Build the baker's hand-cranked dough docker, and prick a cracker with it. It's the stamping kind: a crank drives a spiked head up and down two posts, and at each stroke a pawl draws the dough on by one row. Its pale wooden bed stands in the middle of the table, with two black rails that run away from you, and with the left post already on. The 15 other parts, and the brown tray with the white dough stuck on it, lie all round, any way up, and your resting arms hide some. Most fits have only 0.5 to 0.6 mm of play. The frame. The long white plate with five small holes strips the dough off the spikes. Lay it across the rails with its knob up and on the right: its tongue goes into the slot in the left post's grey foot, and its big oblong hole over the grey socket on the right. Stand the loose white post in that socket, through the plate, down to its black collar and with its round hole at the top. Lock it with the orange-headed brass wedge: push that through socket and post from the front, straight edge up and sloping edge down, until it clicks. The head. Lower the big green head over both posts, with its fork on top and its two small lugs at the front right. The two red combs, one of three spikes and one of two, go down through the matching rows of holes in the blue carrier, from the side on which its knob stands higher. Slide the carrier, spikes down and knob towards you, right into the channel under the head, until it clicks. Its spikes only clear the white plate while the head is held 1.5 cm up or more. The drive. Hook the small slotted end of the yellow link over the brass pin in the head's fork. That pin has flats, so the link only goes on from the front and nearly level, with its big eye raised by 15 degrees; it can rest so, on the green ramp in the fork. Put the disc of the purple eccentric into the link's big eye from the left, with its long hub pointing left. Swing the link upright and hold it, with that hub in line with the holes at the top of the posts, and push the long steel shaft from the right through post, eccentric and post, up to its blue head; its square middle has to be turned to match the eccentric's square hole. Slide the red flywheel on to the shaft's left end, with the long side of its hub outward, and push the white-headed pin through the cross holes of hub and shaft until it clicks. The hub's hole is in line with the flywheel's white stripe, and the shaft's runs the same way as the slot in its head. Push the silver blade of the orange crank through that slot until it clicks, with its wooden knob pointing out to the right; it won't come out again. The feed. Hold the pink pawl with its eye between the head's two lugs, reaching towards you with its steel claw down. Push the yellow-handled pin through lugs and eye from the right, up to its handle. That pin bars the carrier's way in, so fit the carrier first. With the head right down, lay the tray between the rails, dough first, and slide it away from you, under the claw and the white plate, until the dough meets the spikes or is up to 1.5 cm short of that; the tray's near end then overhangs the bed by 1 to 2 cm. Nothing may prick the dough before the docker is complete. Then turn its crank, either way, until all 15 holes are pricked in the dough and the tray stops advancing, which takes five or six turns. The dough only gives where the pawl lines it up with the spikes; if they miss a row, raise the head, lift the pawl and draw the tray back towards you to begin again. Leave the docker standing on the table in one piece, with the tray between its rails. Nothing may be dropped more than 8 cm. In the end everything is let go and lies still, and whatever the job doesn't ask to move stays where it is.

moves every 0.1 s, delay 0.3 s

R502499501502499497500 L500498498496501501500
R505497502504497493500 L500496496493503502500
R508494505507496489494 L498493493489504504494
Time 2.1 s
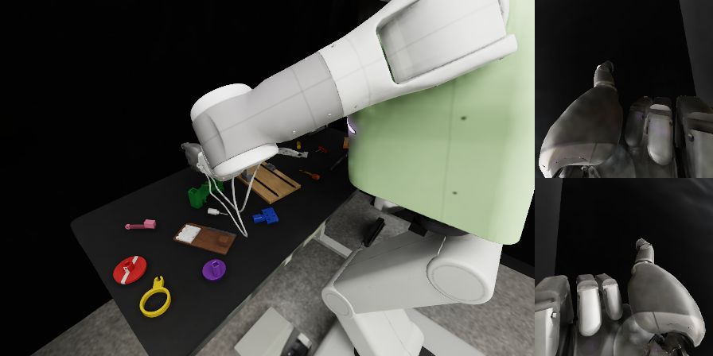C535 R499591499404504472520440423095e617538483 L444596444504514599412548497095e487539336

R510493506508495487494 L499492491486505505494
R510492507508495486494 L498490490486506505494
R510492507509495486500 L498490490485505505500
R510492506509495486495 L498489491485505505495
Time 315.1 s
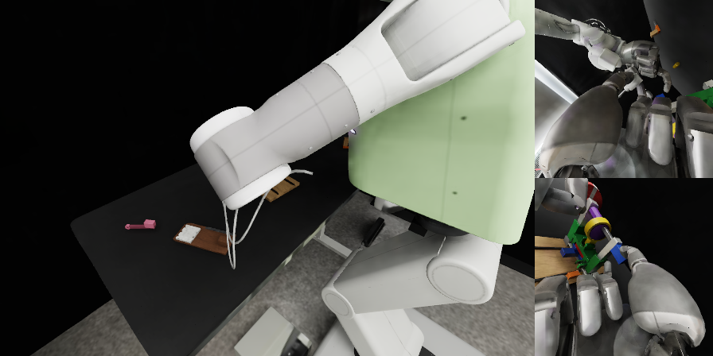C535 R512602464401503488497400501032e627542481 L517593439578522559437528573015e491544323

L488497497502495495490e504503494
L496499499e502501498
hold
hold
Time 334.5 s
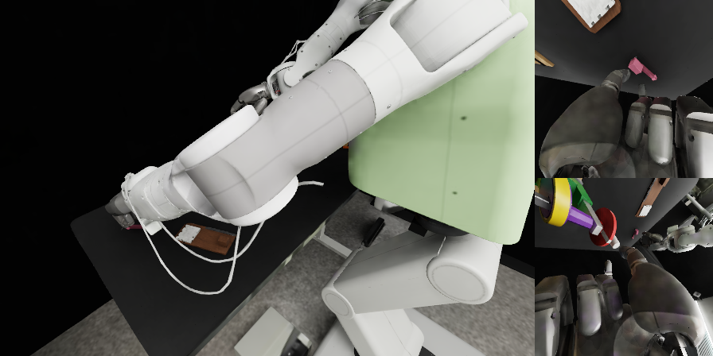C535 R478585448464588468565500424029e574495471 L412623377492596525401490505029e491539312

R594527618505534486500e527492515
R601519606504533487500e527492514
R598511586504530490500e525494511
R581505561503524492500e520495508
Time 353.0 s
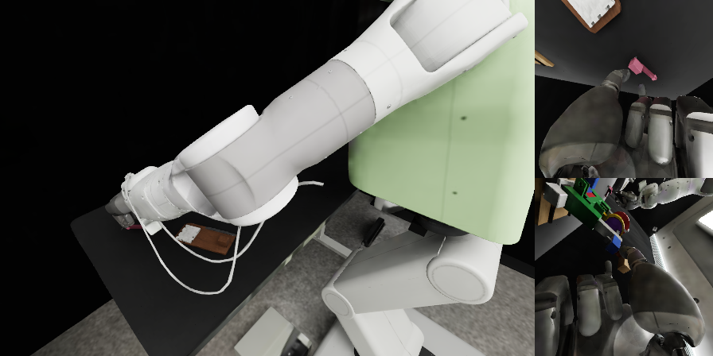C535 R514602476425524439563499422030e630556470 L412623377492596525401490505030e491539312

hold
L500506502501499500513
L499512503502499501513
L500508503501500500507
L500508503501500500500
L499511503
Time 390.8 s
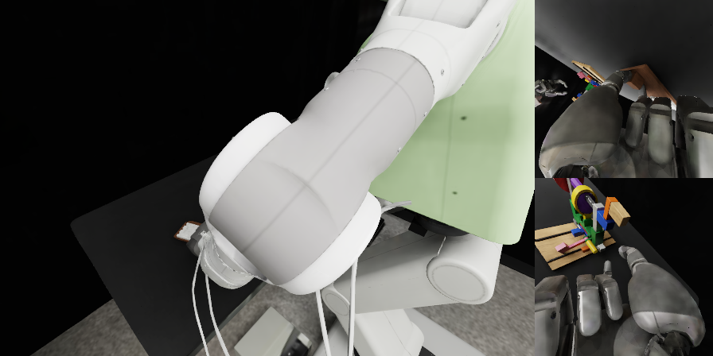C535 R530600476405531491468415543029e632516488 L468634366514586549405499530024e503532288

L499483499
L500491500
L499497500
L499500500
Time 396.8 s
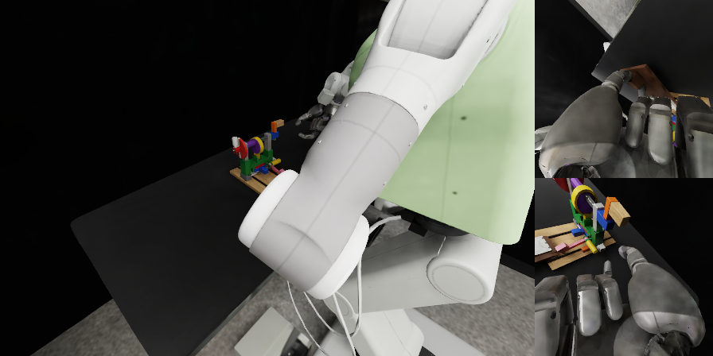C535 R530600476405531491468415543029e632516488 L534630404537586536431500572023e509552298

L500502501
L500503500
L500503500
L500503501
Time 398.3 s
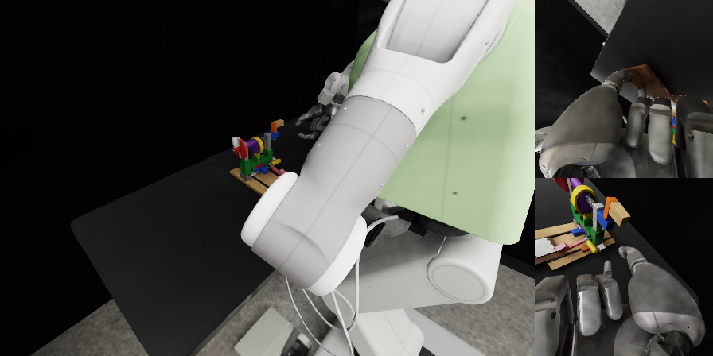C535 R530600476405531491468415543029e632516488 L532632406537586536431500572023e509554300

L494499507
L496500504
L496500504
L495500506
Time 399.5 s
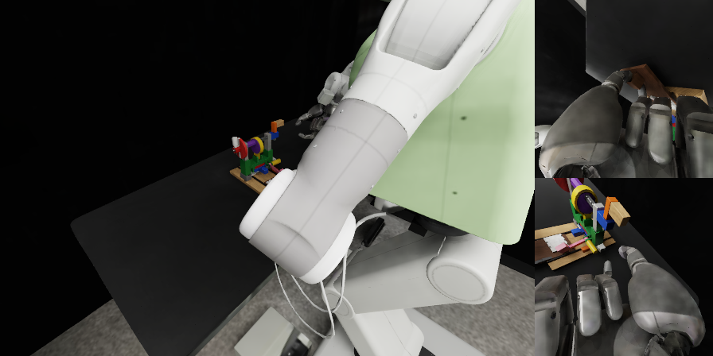C535 R530600476405531491468415543029e632516488 L526632413537586536431500573023e508556305

L494500507
L494500507
L494499507
L494499507
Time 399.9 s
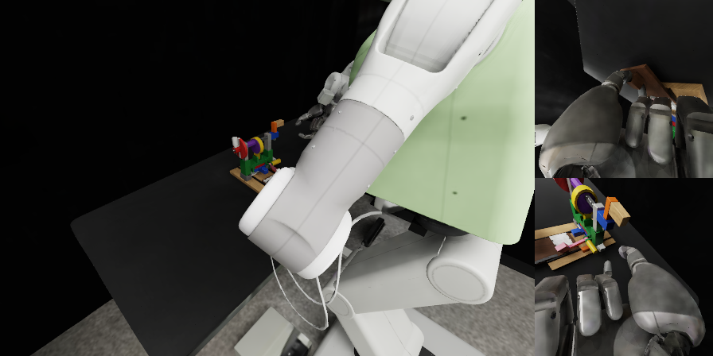C535 R530600476405531491468415543029e632516488 L523632416537586536431500573023e508557307

L494500507
L494500507
L496500504
L497499503
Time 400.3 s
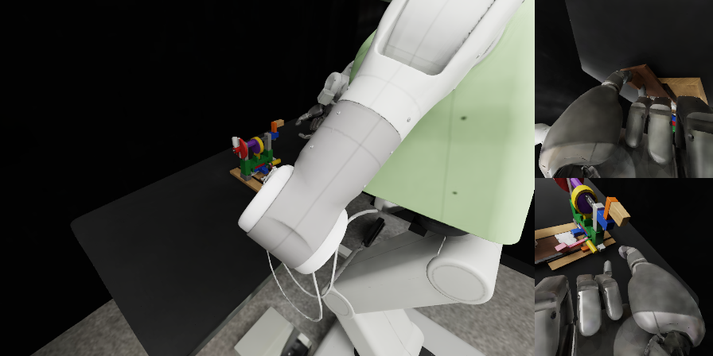C535 R530600476405531491468415543029e632516488 L521632419537586536431500573023e507557309

L496499505
L496500505
L496500504
L496500504
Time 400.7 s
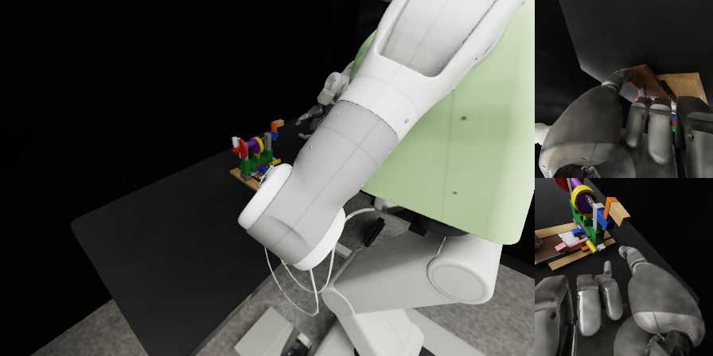C535 R530600476405531491468415543029e632516488 L519632421537586535431500573023e507558311

L496500504
L497499503
L498499502
L497500503
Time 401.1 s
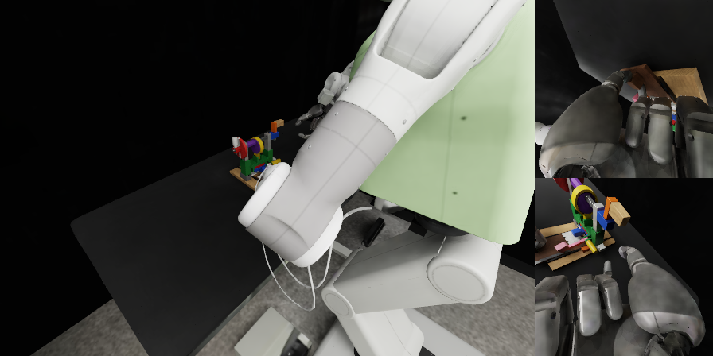C535 R530600476405531491468415543029e632516488 L517632423537586536431500573023e507558312

L497500503
L498500502
L498500502
L498500502
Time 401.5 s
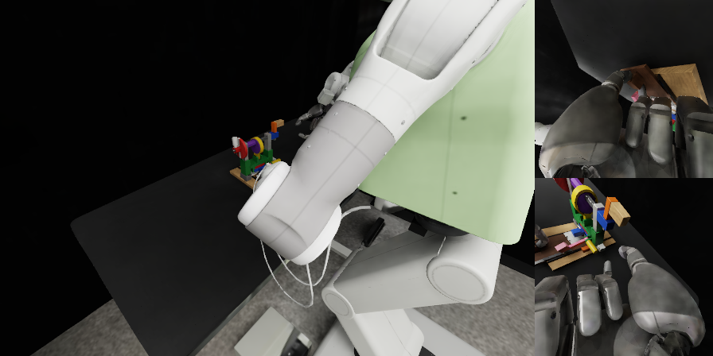C535 R530600476405531491468415543029e632516488 L516632424537586536431500573023e507559313

L497500502
L497500503
L498500503
L498500502
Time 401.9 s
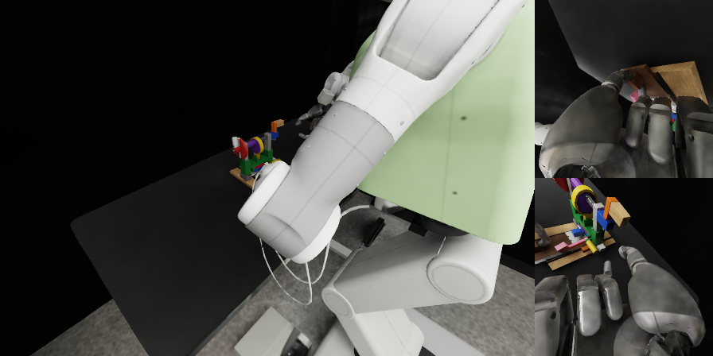C535 R530600476405531491468415543029e632516488 L516632425537586536431500573023e506559314

L498499502
L498499502
L498500502
hold
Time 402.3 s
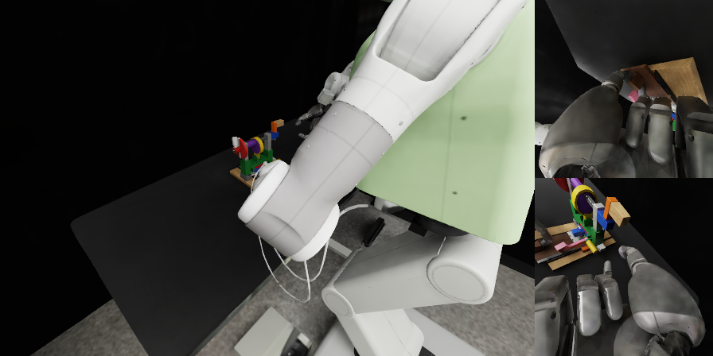C535 R530600476405531491468415543029e632516488 L515632426537586536431500573023e506559315

hold
hold
hold
L500500499499499500514
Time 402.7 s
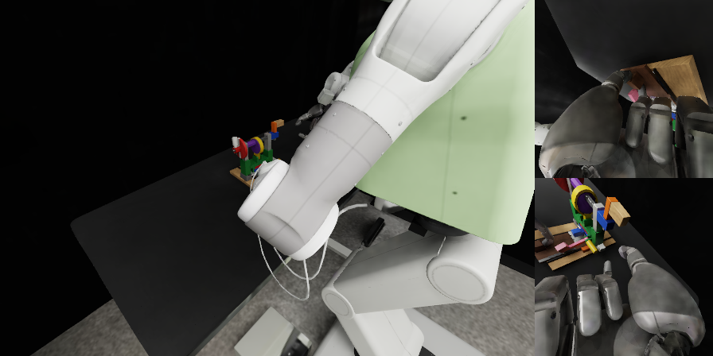C535 R530600476405531491468415543029e632516488 L514632426537586536431500573023e506559315

L499500499499499500509
L498500498500500500515
L498500497500500500510
L498495497500500500505
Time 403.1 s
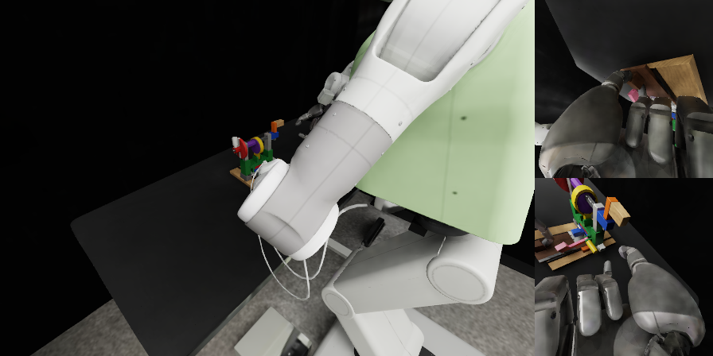C535 R530600476405531491468415543029e632516488 L514632426537586535431500572025e506559315

L497490497
L495486496
L495484495
L495482495
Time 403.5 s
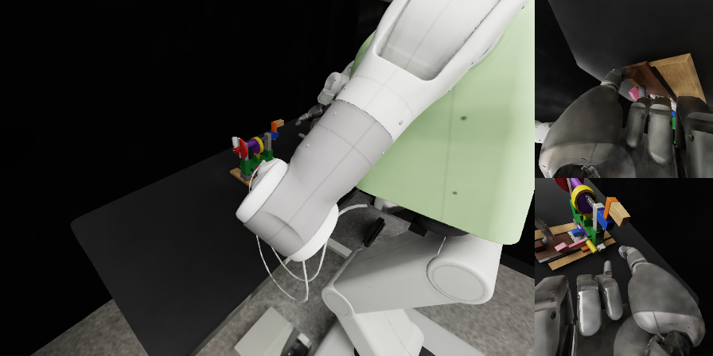C535 R530600476405531491468415543029e632516488 L514630425538585536431500573036e506558314

L495480495
L495484496
L496490497
L498496498
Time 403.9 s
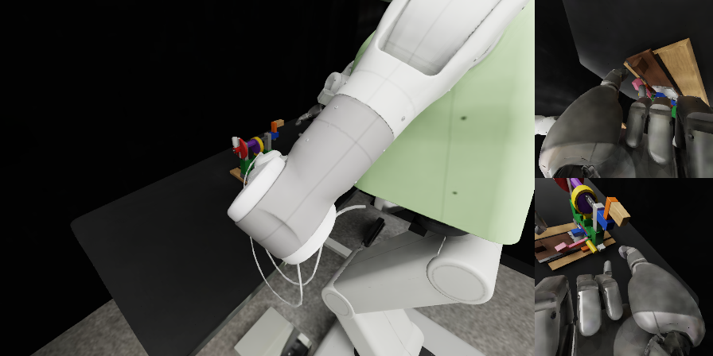C535 R530600476405531491468415543029e632516488 L512623424538585536431500573036e504555311

hold
hold
hold
hold
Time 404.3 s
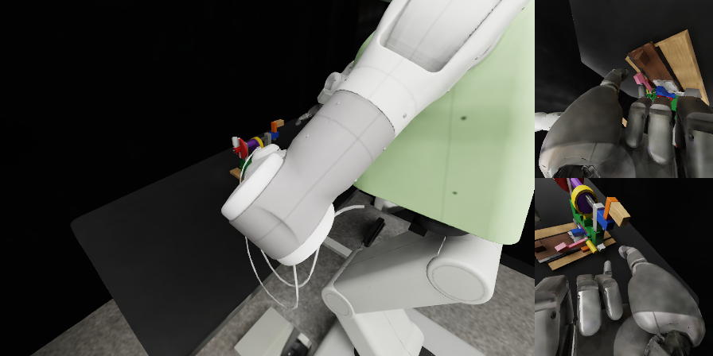C535 R530600476405531491468415543029e632516488 L511619423538585536431500573036e502553309

hold
R498499502501499501500e499500500
R491496507505496506500e497500501
R482492511509492512500e493500501
R479490511511488516500e490501501
R480488507512484517500e490501501
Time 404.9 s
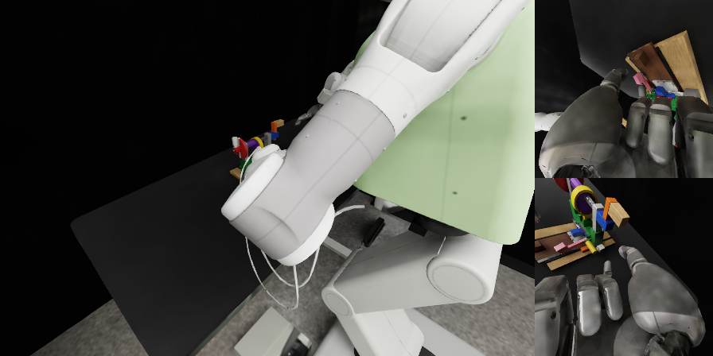C535 R529600477405529490470414540029e631516488 L511619423538586535431500572036e502553309

R484489501511482515500e489501501
R489492496509482512500e490500501
R494495495508484508500e492500501
R498497496505490505500e495500500
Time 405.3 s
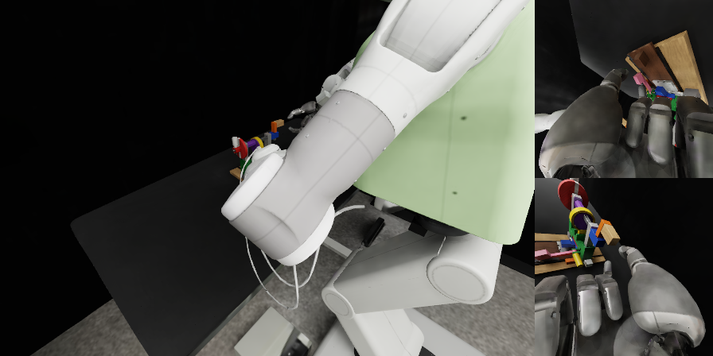C535 R521595481404509473486403520029e627516489 L511619423538586535431500572036e502553309

R499499498501497502500e498500500
hold
hold
hold
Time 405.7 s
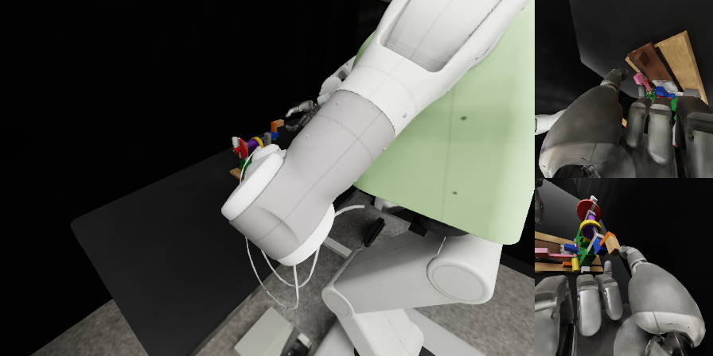C535 R518593479410502456494401509029e624516489 L511619423538586535431500572036e502553309

hold
R497500499500500500506
R494500497501500500506
R496500498
R497500498
R496500497
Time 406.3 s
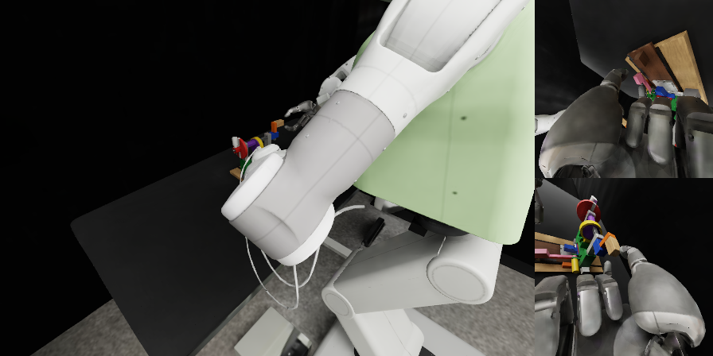C535 R517593479410502456494401509033e624516489 L511619423538586535431500572036e502553309

R496500497
R496500498
R496500498
R496500498
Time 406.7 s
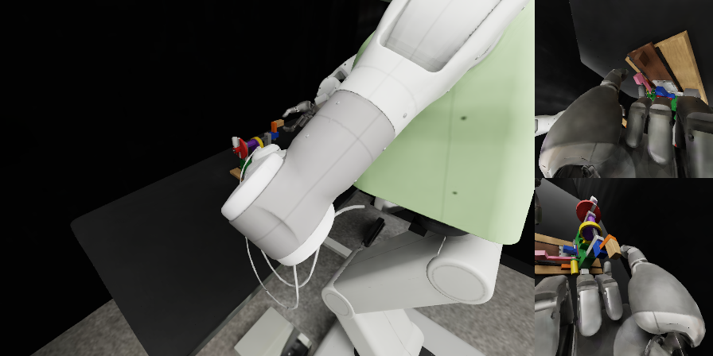C535 R516593478410502456494401508034e622516489 L511619423538586535431500572036e502553309

R497500499
R497500499
R498500499
R498500498
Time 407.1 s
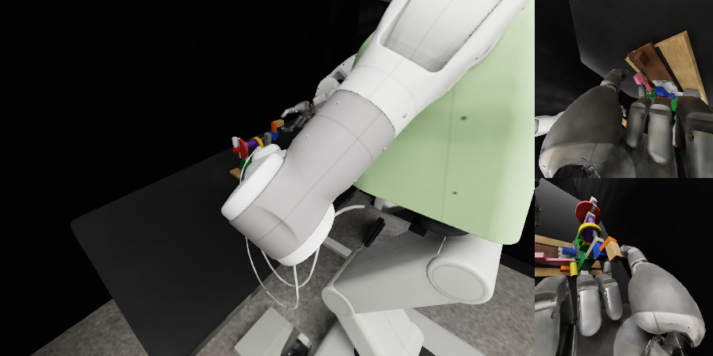C535 R514593477410502456494401508034e621517489 L511619423538586535431500572036e502553309

R497500498
R496500498
R497500499
hold
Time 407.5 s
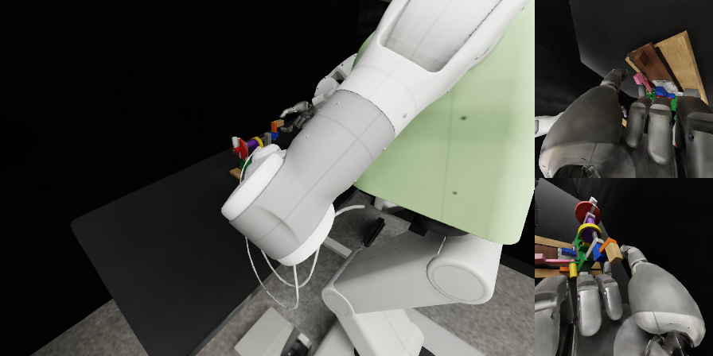C535 R513593476410502456494401508034e620517489 L511619423538586535431500572036e502553309

R498501500500500500490
R497501501500500500490
R498501501
R499501500500500501490
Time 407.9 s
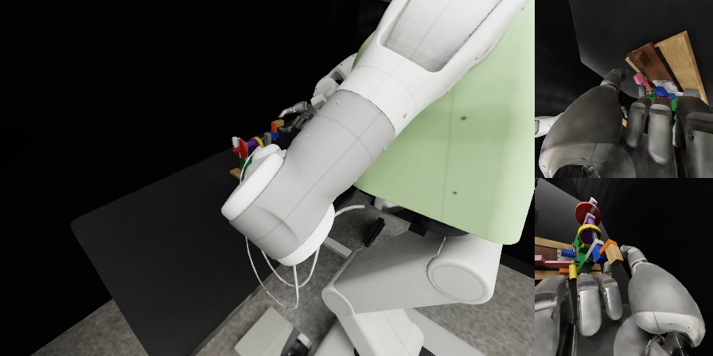C535 R512593476410502456494401508033e619517489 L511619423538586535431500572036e502553309

R498501500500500500490
R499500500500500500483
R500500499499499500485
R500500500500499500485
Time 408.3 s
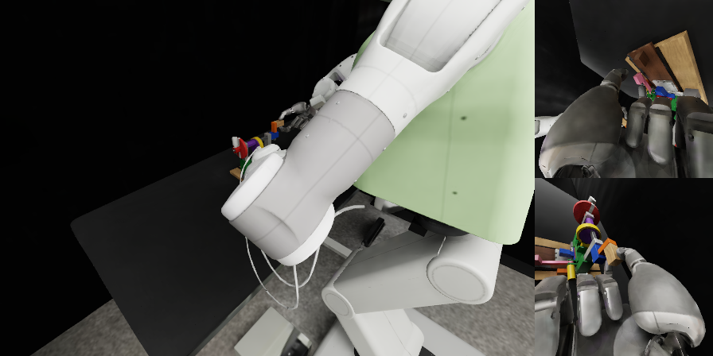C535 R511594477410501456495400508019e618517489 L511619423538586535431500572036e502553309

R500500499500500500485
hold
hold
hold
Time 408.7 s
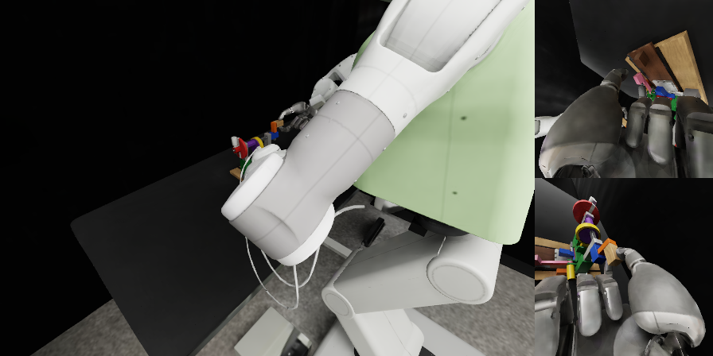C535 R511594477410501456495400508019e618517489 L511619423538586535431500572036e502553309

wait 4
R496502505
R492504509
R493504507
R494507506
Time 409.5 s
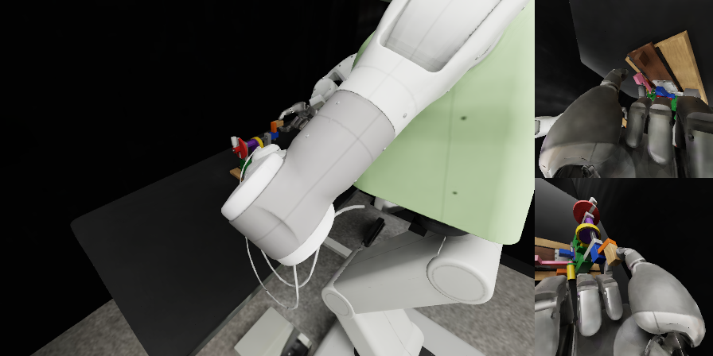C535 R510594477410501456495400508019e617518489 L511619423538586535431500572036e502553309

R493509506
R494509505
R496511504
R497513503
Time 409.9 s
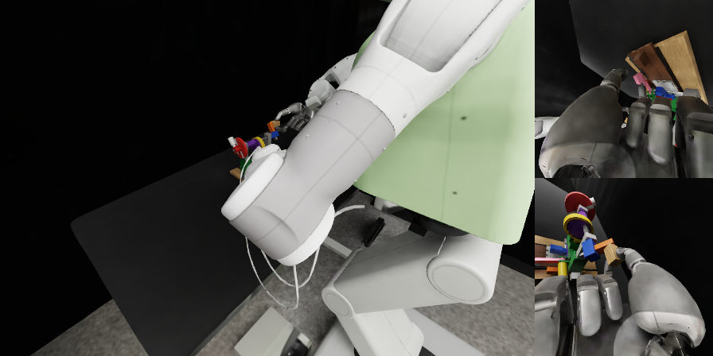C535 R507596481410501456495400508019e614519488 L511619423538586535431500572036e502553309

R497512502
R499512501
R500514499
R500513499
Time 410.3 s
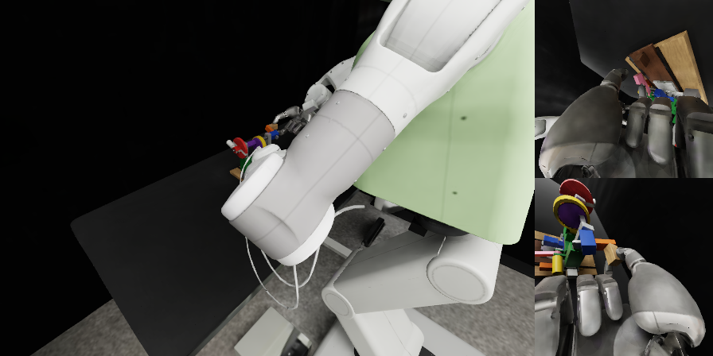C535 R505600483410501456495400508019e610522487 L511619423538586535431500572036e502553309

R502512497
R504513496
R504512496
R505510494
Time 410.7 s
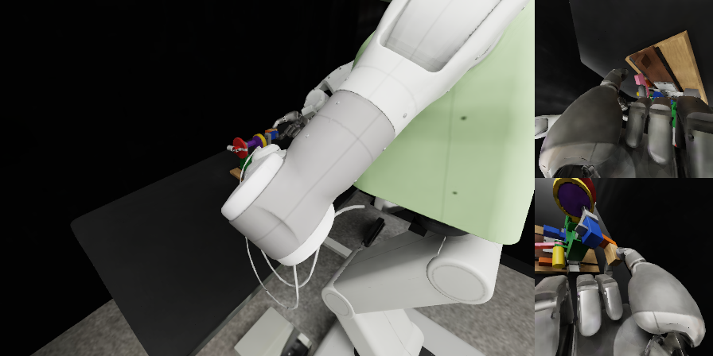C535 R505606483410501456495400508018e608525486 L511619423538586535431500572036e502553309

R507509493
R507508493
R507506492
R509505491
